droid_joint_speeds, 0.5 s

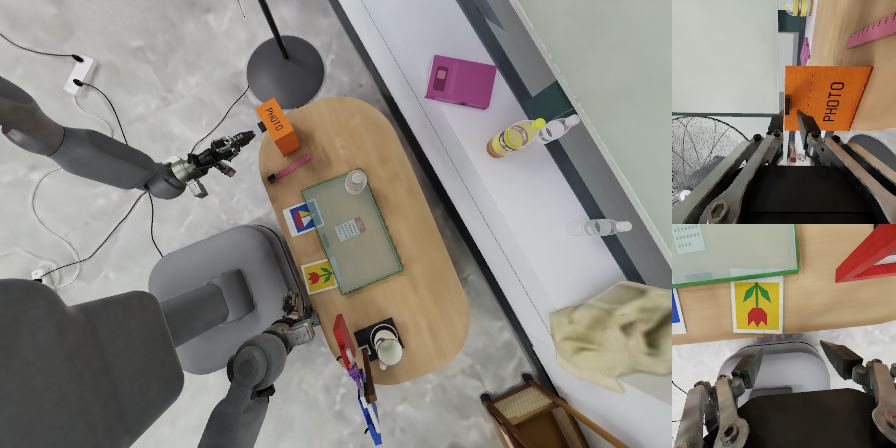R joints -71 62 -11 112 84 -41 73, 236 -107 73, 17 2 -99, 2 -100 -2, 83. L joints 76 -39 31 -68 12 15 -79, 288 454 131, 99 17 -3, -3 -1 -100, 19. Camera 411 54 841, 2 6 -100, 93 -37 0

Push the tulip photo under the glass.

[0.59, 0.23, -0.22, -0.55, 0.56, 0.02, 0.23, 0.05, 0.11, -0.04, -0.20, 0.00, 0.14, -0.02, 0.08, 0.77]
